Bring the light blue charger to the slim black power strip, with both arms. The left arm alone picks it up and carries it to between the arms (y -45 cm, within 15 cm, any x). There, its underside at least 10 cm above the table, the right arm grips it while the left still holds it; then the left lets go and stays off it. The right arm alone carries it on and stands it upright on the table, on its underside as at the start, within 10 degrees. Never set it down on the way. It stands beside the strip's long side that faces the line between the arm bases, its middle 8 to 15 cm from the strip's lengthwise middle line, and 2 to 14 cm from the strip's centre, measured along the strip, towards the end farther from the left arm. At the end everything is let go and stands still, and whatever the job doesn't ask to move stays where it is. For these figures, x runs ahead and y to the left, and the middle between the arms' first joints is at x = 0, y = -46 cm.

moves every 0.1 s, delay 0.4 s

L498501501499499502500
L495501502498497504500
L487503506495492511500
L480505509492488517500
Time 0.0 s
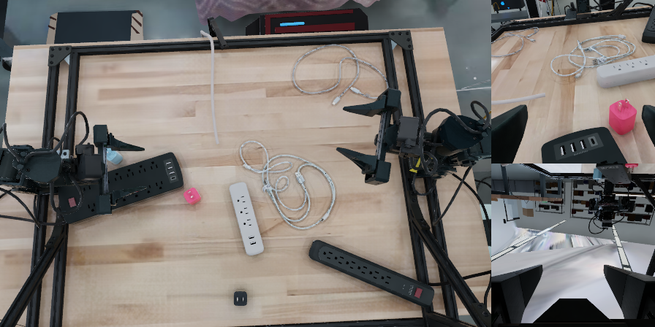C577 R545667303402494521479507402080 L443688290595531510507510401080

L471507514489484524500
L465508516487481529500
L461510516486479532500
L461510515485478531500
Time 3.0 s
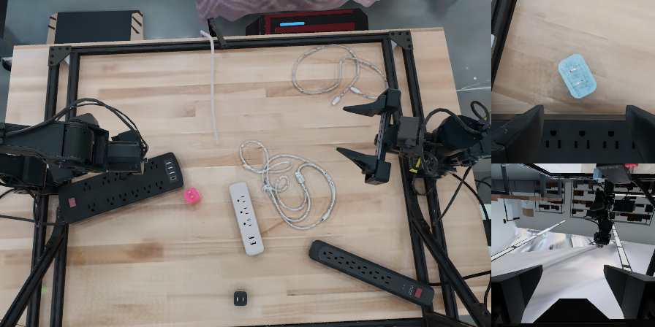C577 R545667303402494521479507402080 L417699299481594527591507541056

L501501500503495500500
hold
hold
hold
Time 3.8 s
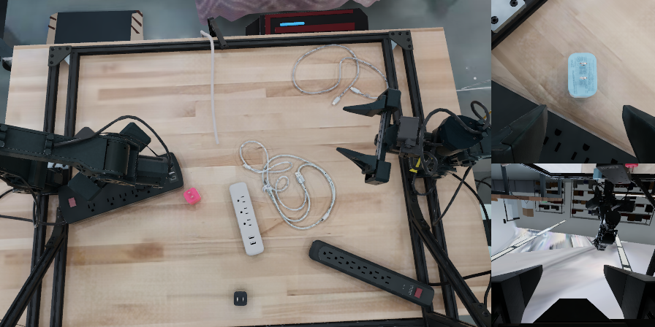C577 R545667303402494521479507402080 L419701298467589532567498574052

L492529509500499500500
L492527509
L493520507
L495513505
L497509503
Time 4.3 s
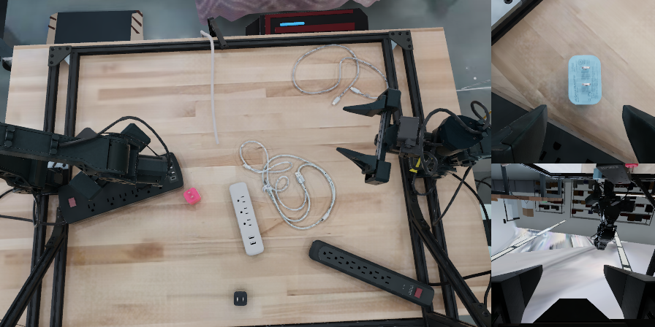C577 R545667303402494521479507402080 L417708300467589532567499574052

L499504502500500500460
L498501501500500501460
L500500500500500500461
L500500500500500500473
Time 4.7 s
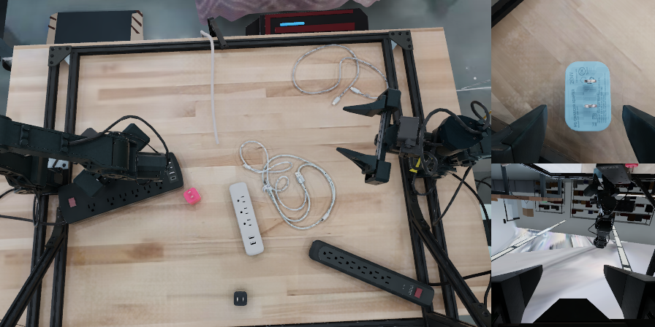C577 R545667303402494521479507402080 L414715302467589532567498574052

L500500500500500500473
L500500500500500500473
R498501500496501499484 L500494500
R496501500493503498484 L500488500
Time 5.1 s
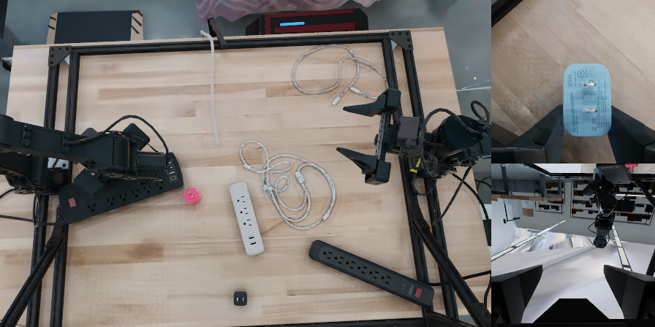C577 R545667303402494521479507402080 L414716303466588532567499574028

R491503500482507495490 L504475499500502500490
R487505500474510493500 L509463498500504500490
R483506499466513491500 L525458496500513500490
R481507499463515490500 L539458494500521500490
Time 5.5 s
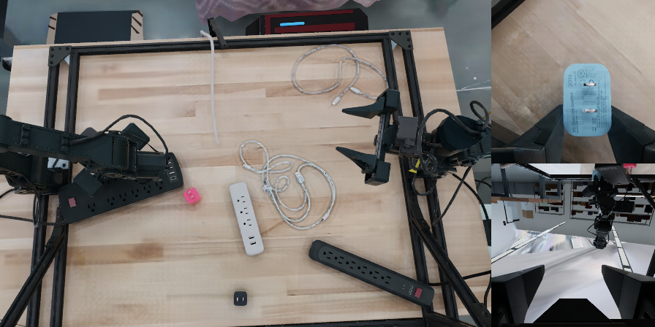C577 R544667303402496521479504402070 L414714303466589532567499574028

R479508498460517489500 L552469491500528500490
R478509497458517488500 L558480490499531500490
R477509497456519488500 L562487489499533500490
R477511496455519487500 L563488489500533500490
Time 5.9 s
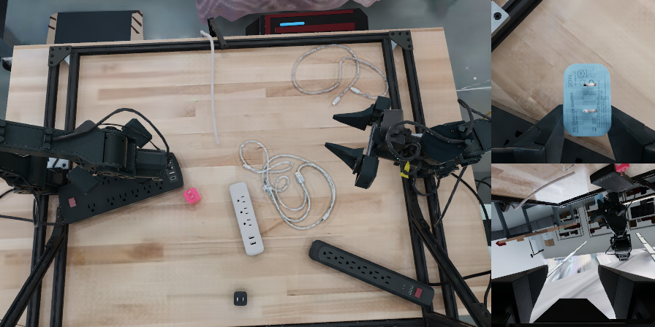C577 R539669302407518532464472411065 L421700302470589536576499566028

R477509496455520487500 L562489489501533500490
R477509496455520486500 L563489489500533500490
R477509495455521486500 L562489488500533500490
R477509495456522486500 L563489488501533500490
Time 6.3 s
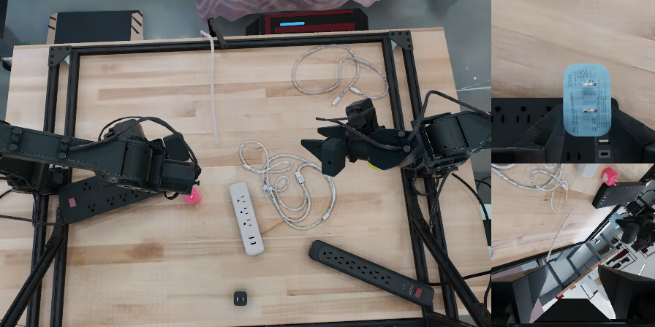C577 R529673301424556532436440452065 L445692299488589543596500528028

R477508494456522486500 L563489488501533500490
R476507494456522486500 L562489489501533500490
R479507495461520487500 L554490490500529500490
R481505495466518489500 L547492491500525500490
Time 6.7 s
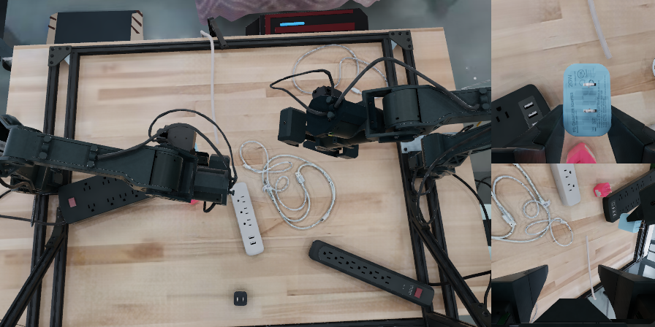C577 R520676299446584507417446512065 L470688295508590544598501482028

R487503496476513492500 L531495494500517500490
R492503499485508494500 L520497496500511500490
R496502499494503497500 L509500498500505500490
L503500499
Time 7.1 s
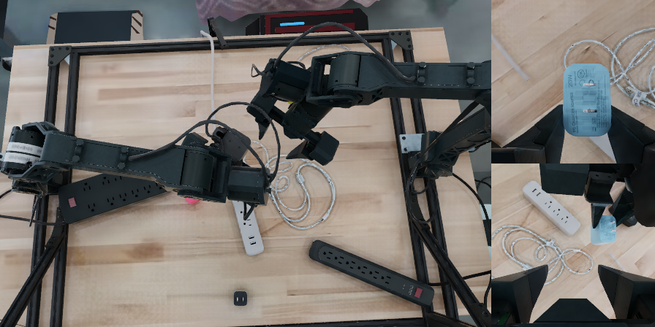C577 R511679297461588471420484558065 L494685292525590537582501442028

hold
hold
hold
hold
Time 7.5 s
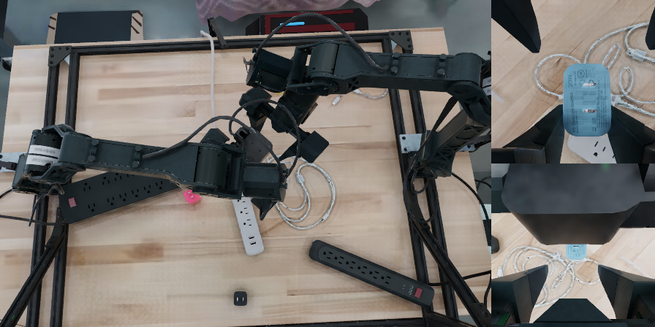C577 R508680297464584460426501567065 L501684291529590532573501432028

hold
R497504497499501501494
R493508495499501502494
R490511493499501502500
R489512493499502502500
R492509495498502501490
R494507496499501501490
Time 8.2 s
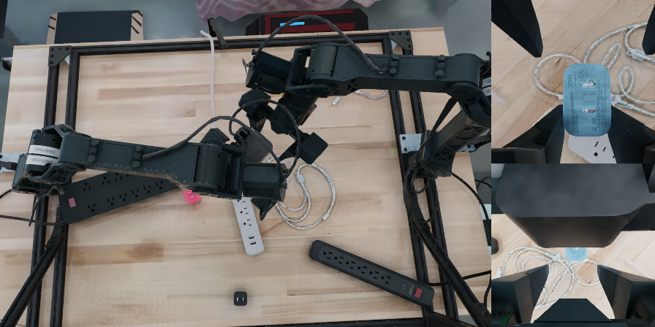C577 R507681296464584460426501568062 L501684291529590532573501432028

R497503498500500500460
R499501499500500500460
R500500500500500500462
R500500500500500500473
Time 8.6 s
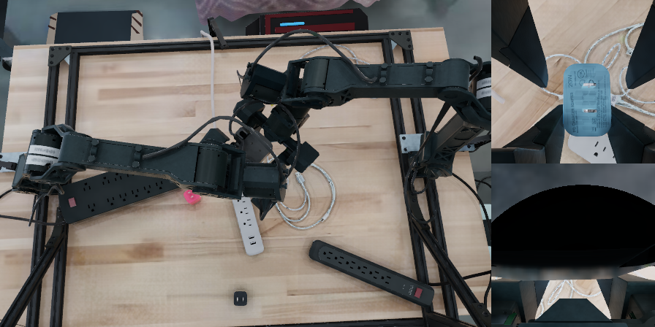C577 R504685293461582459428500569054 L501684291529590532573501432028

R500500500500500500473
R501500500500500500473
L500500500500500500540
L500500501500499500540
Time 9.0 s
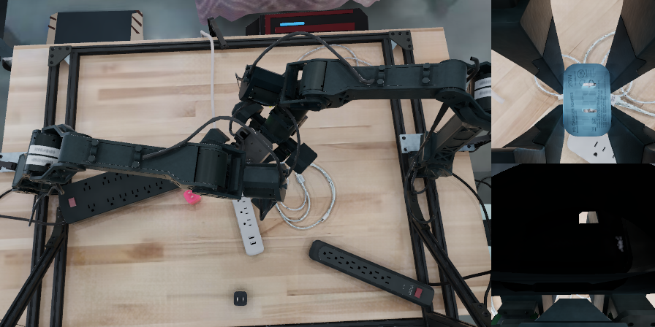C577 R503686293461582459428500569028 L501684291529590532573501432028

L500500500500500500540
L500500499500500500526
R504497504 L496499497500500500512
R509494506500499500490 L493498493500500500505
R527494501500488500490 L481497487
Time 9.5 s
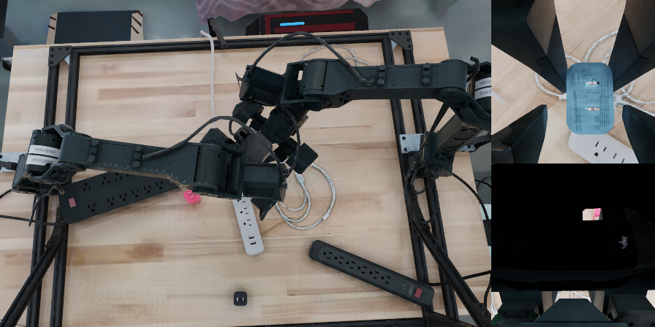C577 R504686293461582459428500569028 L501684291529590533573501432060

R542496493501478500490 L471498482
R551503480501468500490 L457497484
R555508470501463500490 L448498488
R555510466501461500490 L451499495
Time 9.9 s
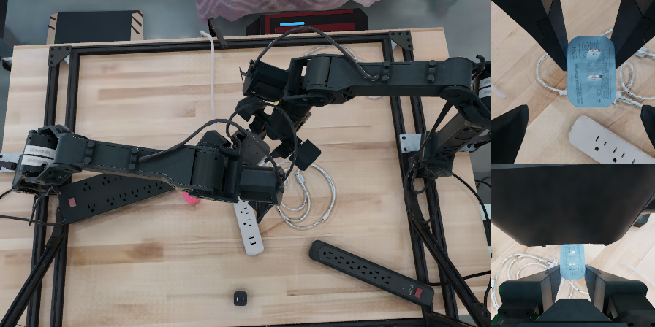C577 R506684294462582458426500567028 L499684289529590533573501432079

R554511466501461500490 L458500498
R553512466501462500490 L472499500
R554512466501461500490 L482499500
R555513467501461500490 L493500501
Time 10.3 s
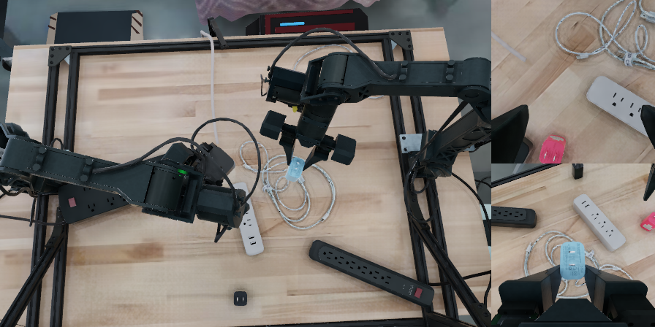C577 R527686286483583446404500529028 L482682283529590533573501432079

R554512467500461500490 L498500500
R554512467501461500490
R553512467501461500490
R553517468501461500490
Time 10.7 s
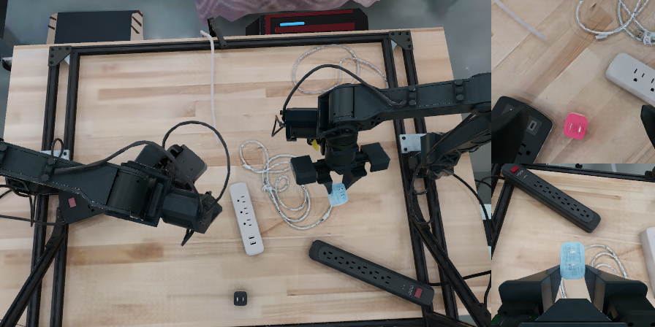C577 R549690273513583446403499475028 L471682282529590533573501432079

R553521469500461500490
R542531476500470500490
R530540482500478500490
R516537491500489500490
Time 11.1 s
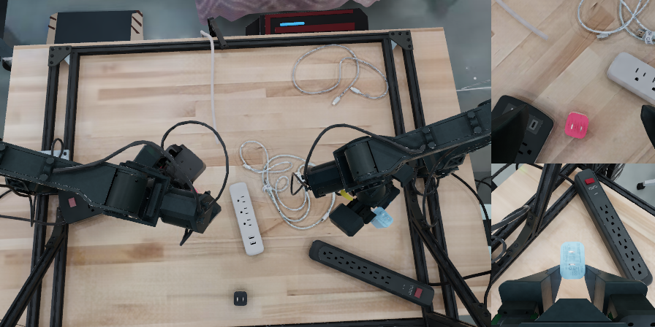C577 R572695260539584461430500428028 L471682282529590533573501432079

R507529496500495500490
R501519500
R500514500
R500510500
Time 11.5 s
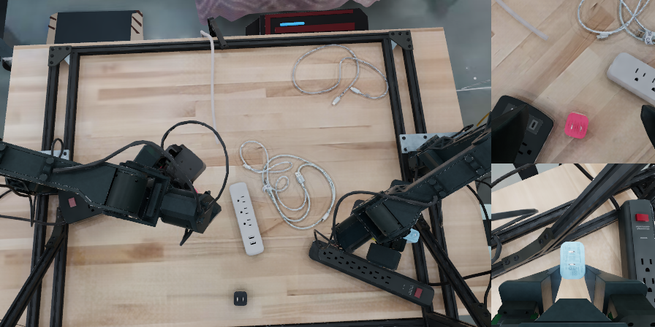C577 R588708252550584479462499407028 L471682282529590533573501432079

R500509500
R500505500
hold
hold
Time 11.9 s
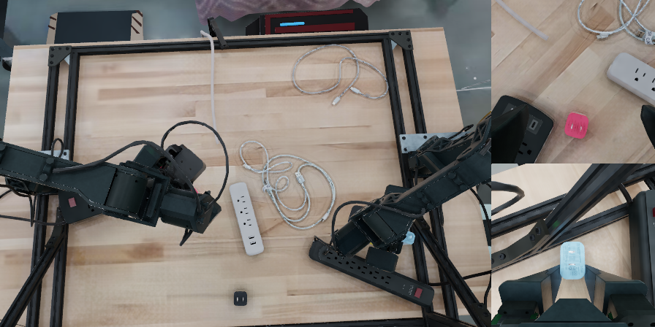C577 R589716251551584480465499406028 L471682282529590533573501432079

hold
R501500501501500500530
R501500501500500500530
R500500500500500500525
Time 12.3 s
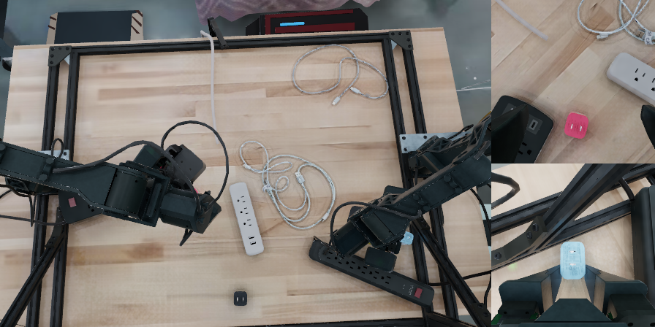C577 R589717251551584480465499406028 L471682282529590533573501432079

R499499500500500500507
R496494501
R493489503
R485475506
R478464509
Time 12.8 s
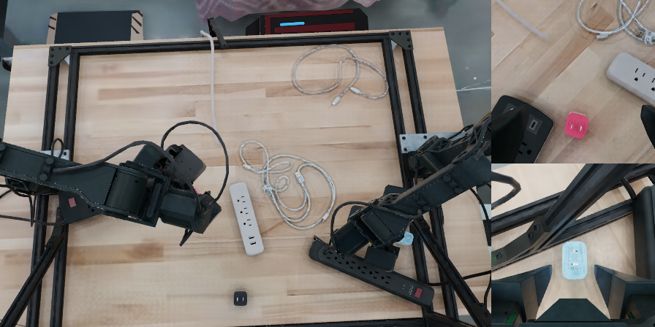C577 R589717251551584480465499406055 L471682282529590533573501432079

R472466516500506500500
R469473521500512500500
R476485518500513500500
R483495513500511501500
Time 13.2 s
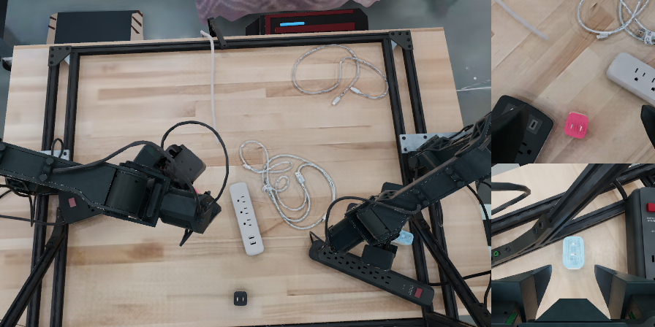C577 R585711253551584480464500407056 L471682282529590533573501432079

R493500506500505500500
R498499502
hold
hold
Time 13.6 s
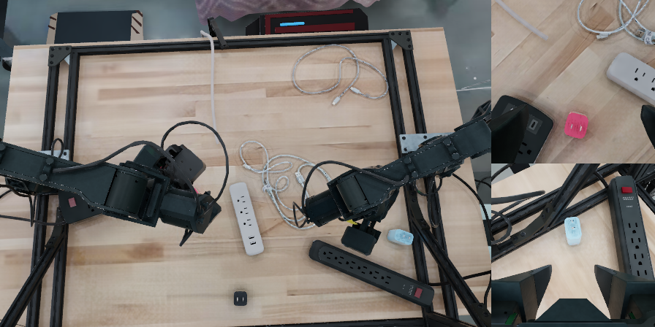C577 R574702259548584473452500412056 L471682282529590533573501432079

hold
hold
hold
hold
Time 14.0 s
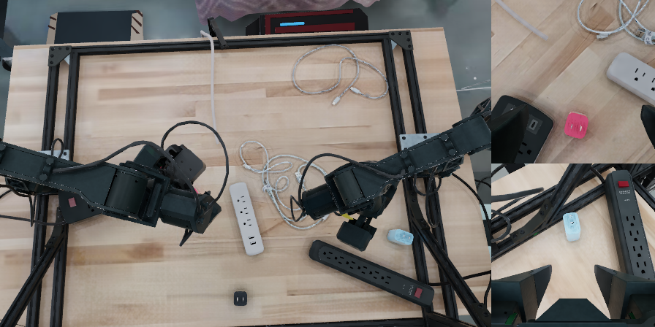C577 R573702260547584472449499414056 L471682282529590533573501432079

hold
hold
hold
hold
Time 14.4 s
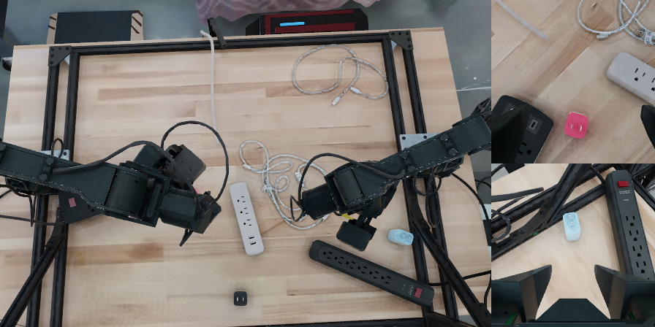C577 R573702260547584472449499414056 L471682282529590533573501432079

hold
hold
hold
hold
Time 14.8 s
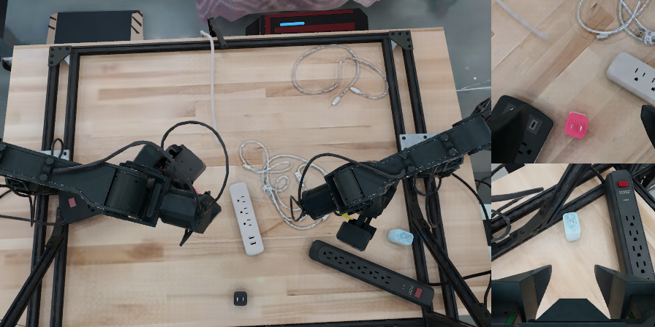C577 R573702260547584472449499414056 L471682282529590533573501432079

done
